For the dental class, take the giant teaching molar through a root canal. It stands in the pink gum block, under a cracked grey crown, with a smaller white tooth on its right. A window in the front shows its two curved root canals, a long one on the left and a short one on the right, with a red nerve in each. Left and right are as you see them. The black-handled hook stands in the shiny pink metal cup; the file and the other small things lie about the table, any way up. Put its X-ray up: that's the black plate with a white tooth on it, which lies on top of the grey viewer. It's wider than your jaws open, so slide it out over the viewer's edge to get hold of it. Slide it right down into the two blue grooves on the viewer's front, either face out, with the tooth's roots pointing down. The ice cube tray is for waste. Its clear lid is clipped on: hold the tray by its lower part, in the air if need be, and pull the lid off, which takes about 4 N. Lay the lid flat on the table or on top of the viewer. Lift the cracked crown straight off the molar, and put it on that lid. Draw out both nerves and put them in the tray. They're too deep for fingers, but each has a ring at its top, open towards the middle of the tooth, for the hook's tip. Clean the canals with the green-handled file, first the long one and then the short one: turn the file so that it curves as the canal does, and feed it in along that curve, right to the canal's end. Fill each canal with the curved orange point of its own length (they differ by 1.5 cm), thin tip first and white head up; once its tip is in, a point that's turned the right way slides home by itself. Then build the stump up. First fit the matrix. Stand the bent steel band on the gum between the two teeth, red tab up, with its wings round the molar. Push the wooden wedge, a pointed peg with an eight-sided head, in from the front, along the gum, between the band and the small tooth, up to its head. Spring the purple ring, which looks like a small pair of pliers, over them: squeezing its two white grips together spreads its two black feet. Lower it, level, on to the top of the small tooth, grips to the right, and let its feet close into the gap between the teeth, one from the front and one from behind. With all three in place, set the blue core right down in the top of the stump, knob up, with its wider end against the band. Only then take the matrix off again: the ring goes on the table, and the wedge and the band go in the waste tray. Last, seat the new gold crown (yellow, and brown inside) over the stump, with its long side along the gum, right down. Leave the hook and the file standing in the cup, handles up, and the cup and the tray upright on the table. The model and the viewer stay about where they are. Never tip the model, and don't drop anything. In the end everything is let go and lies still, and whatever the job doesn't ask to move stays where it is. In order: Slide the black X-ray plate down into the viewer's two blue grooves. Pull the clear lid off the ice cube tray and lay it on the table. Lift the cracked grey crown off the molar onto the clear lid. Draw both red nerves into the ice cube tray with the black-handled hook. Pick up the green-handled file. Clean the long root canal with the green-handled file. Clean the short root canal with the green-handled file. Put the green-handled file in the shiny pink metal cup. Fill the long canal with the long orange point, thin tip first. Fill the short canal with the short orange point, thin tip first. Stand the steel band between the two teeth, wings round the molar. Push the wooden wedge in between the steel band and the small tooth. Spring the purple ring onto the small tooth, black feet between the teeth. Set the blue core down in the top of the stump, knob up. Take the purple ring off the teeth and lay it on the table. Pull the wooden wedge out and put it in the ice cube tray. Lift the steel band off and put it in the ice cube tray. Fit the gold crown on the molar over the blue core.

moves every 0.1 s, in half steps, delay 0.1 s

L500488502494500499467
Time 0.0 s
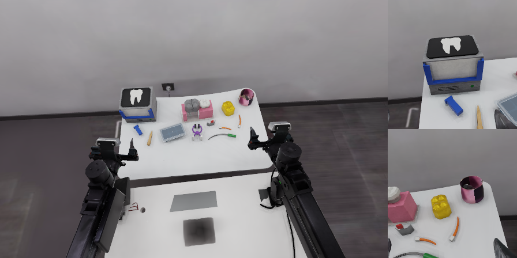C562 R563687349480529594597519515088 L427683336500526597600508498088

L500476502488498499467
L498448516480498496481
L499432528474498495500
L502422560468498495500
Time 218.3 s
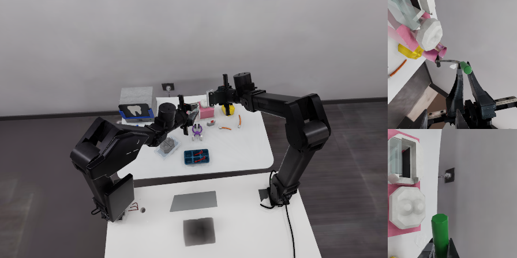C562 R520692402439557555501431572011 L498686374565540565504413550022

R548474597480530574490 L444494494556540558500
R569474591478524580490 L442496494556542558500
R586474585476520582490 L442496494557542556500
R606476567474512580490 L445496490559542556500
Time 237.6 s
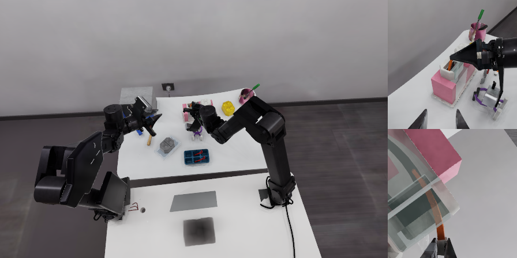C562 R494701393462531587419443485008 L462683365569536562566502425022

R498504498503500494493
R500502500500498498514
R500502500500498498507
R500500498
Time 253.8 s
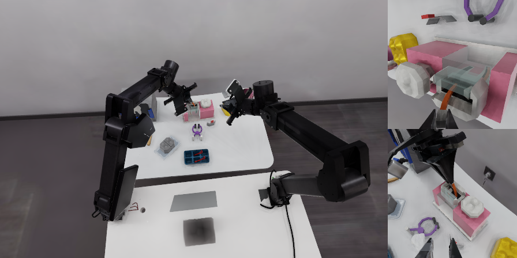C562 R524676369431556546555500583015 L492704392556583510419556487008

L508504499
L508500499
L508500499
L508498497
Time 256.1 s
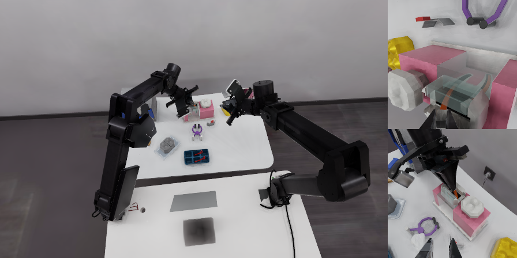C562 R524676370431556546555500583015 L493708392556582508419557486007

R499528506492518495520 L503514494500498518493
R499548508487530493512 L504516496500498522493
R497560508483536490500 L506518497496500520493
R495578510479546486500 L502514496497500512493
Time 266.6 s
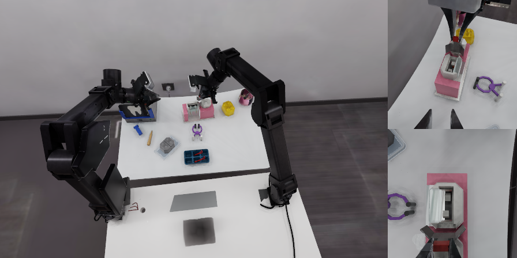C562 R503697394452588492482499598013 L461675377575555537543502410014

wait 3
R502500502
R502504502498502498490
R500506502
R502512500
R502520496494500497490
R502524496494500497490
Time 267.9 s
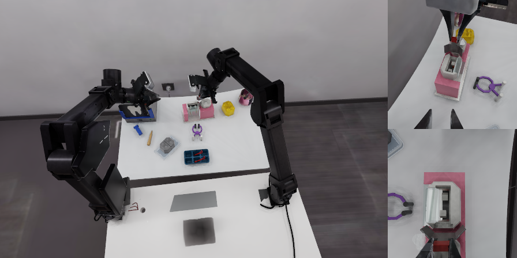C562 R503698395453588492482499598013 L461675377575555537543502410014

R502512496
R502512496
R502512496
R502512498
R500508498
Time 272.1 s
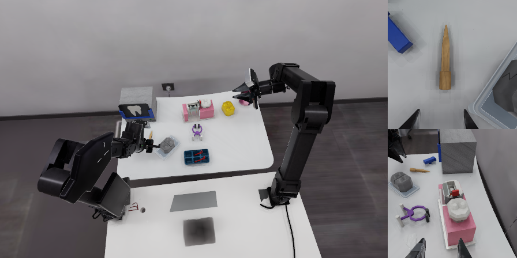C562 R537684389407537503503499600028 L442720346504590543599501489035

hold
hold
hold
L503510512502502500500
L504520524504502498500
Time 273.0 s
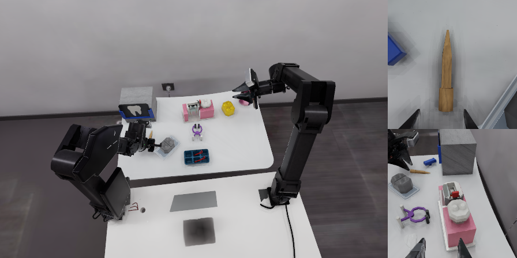C562 R537684389407537503503499600028 L442729351503590544599501490035

L507520513
L505518509
L504510504500502500500
L504502500
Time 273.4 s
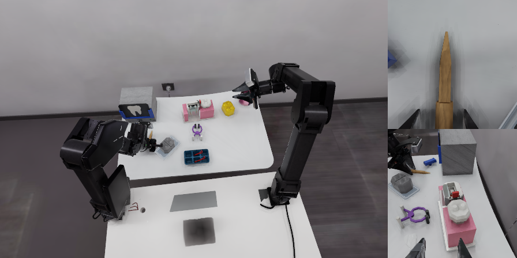C562 R537684389407537503503499600028 L442733352504590544599501490035

L502500496496502500465
L502502496496502500465
L502502496498502500479
L500502496498502500487
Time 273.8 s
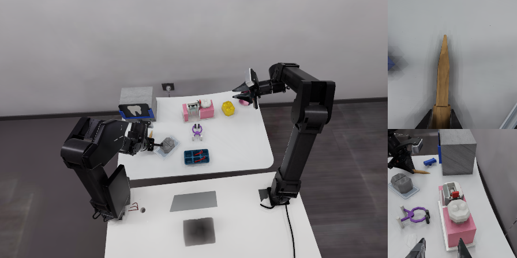C562 R537684389407537503503499600028 L442733353504590544599501490013

L500502496498502500487
L500502496498502500487
L500502496
L500502496
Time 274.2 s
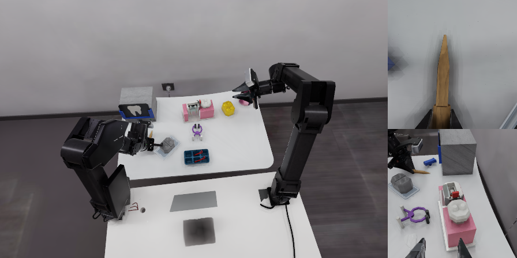C562 R537684389407537503503499600028 L442733353504590544599501489013

hold
hold
L500502496
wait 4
L501486494
L499472494496500502490
L500454502
L501442514
L503438514508494501490
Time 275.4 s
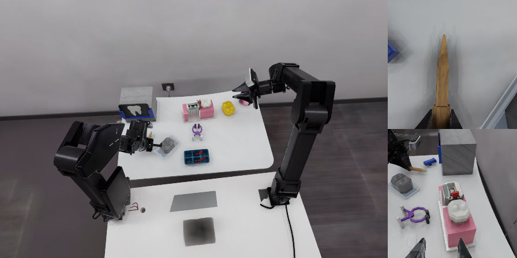C562 R537684389407537503503499600028 L442726350504592540599501488013

L503438512508490501490
L527446511508486503490
L549454511508484505490
L585464515510482503490
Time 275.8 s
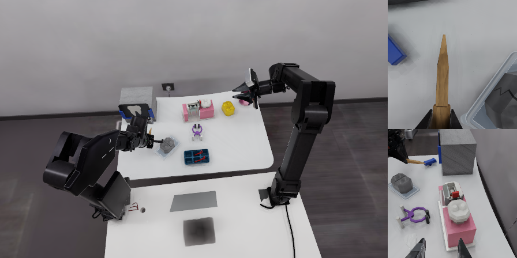C562 R537684389407537503503499600028 L448718349501592540600503492013

L607468519512478501490
L620474526512476499490
L619478532512474499490
L619482540512474499490
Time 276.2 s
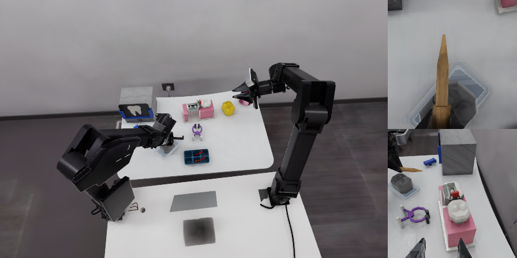C562 R537684389407537503503499600028 L471714352496590543600504500013

L620484544512476499490
L618490548512478499490
L618494550512480499490
L602496546510482499490
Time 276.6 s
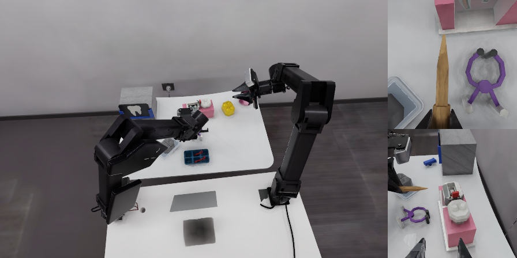C562 R537684389407537503503499600028 L495714359491589545599505511013

L588494543510486499490
L561492536510490499490
L543492532510492497490
L522490524508494497490
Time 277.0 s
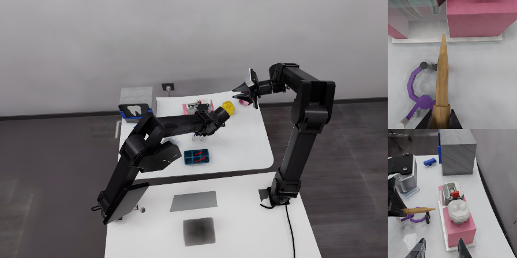C562 R537684389407537503503499600028 L508716364489589545599504515013

L510488519508496497490
L505486515508496499490
L505486515508496497490
L505486515510496497490
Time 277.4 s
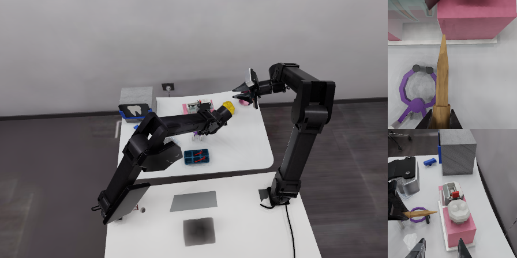C562 R537684389407537503503499600028 L508716365489589545599504516013

L505486515510496497490
L505488513508498499490
L505490509
L504492504
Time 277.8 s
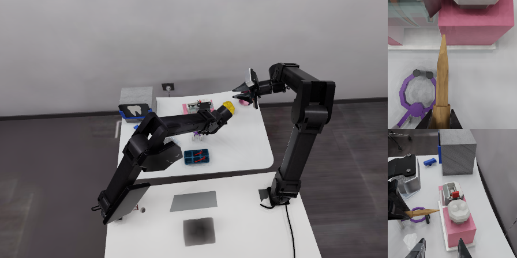C562 R537684389407537503503499600028 L509715366489587548598503517013

L502496502
hold
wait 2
L499500506502498500490
L499500514
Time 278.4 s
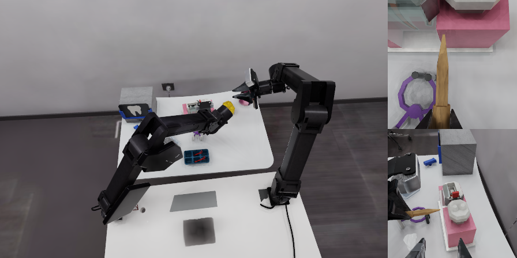C562 R537684389407537503503499600028 L509714367489587549598503517013

L496502520
L494506519
L492510519
L494508519
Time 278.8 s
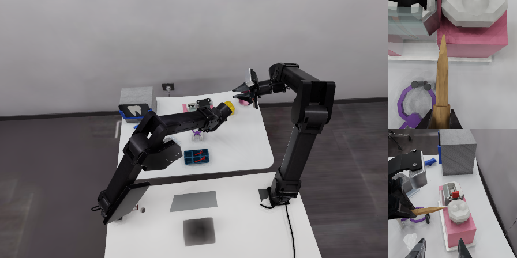C562 R537684389407537503503499600028 L509714371489586550598502519013

L494508523
L494510523
L493510525
L493510525
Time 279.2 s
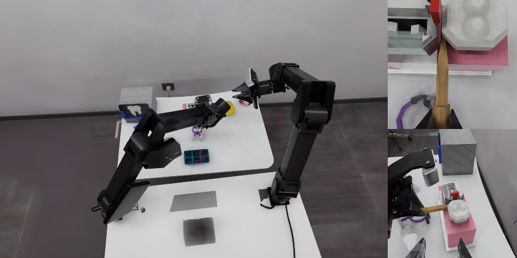C562 R537684389407537503503499600028 L508714376488585551598502519013

L493510525
L494510523
L496510522
L494508521
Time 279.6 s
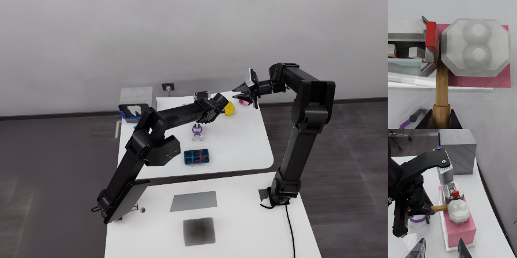C562 R537684389407537503503499600028 L507714380488586550598502519013

L496504518
L499502514500500500490
L499504508
L499502506
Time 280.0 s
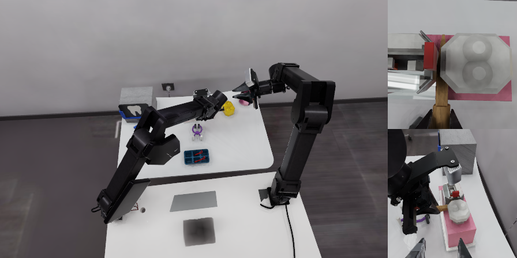C562 R537684389407537503503499600028 L506714383488586549598503519013

L499502506
L499504506
L499504506
L499502506
L500502504
hold
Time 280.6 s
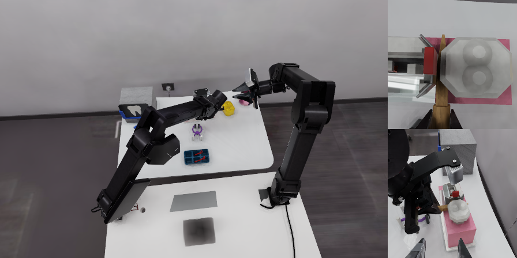C562 R537684389407537503503499600028 L506714383488586550598502519013

hold
hold
L500502500500500500514
L500502500500500500512
L500502500500500500509
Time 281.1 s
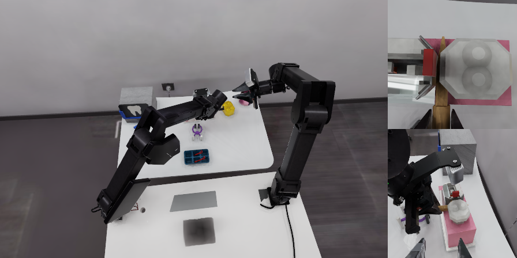C562 R537684389407537503503499600028 L506714384489586550598502519024

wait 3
L498500496
L499498494
L499488486
L502476482
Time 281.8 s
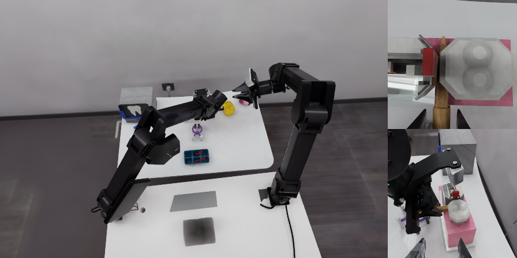C562 R537684389407537503503499600028 L506715383488586549598503519024

R498500498 L505450474498502500500
R498502498498500498500 L505436468496504500500
R492510495493500493500 L502436476490514495500
R487518493485500488500 L502446484485524490500
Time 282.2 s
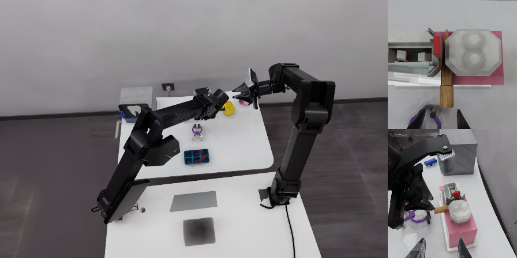C562 R536684388407537502503501600028 L507705378490587548599503515024

R473534485476500479500 L476460504482542484500
R466546478471502471500 L452468515482556482500
R455560467462506460500 L429466529490570475500
R449568463456510453500 L416464532499580470500
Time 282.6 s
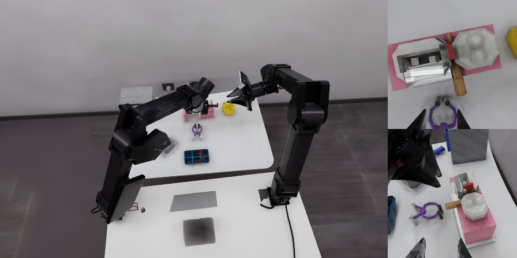C562 R530691383414551494504518598028 L496699380511592537599493486024

R444576456453520443500 L418454520513584467500
R446580452454528435500 L425444511525584466500
R452576455463538432540 L436430496538580466500
R458574458469546431540 L439422488548576465500
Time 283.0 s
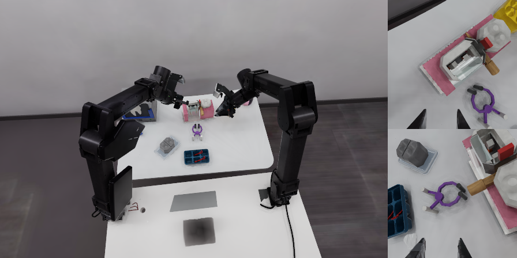C562 R519705371438576484526540588041 L476691383544583533579480443024

R464564462483558434530 L448422481553568469500
R467558467492564435511 L454424477555560471500
R471544473508572442500 L466436475551548477500
R472534477517576449500 L474444475544538480500
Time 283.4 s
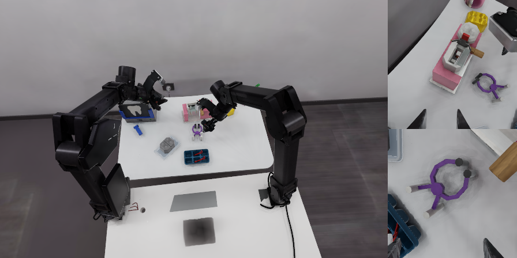C562 R511715361470595492567527570071 L464680380568564536553492415024

R472520479530580463500 L486458480531526487500
R472508483541582472500 L491468485521516490500
R471494487548580487500 L501482490509510491500
R473484489553578497500 L507490495503506492500
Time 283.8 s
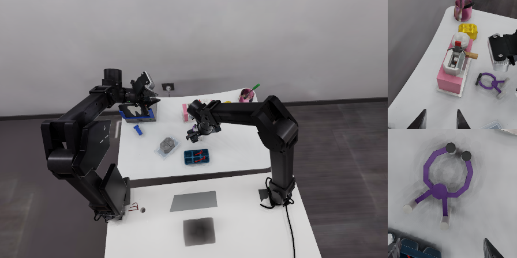C562 R505718353493598520593499536071 L460676377573557537544502410024

R479478492548566507500 L510490497501504494500
R482476494543554512500 L510492497501504494500
R490482501531536511500 L508492497501504494500
R494486501521522506500 L508492497501504494500
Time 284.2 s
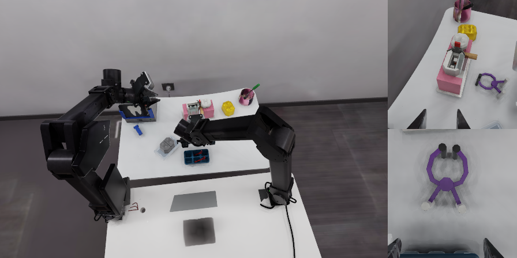C562 R500716348499590543600499505071 L460676377573557537544502410024

R499490508514512503500 L508492497501504494500
R503492510512508501500 L508492497501504494500
R505492515510506499500 L506492497501504494500
R503494514508504499500 L504494498
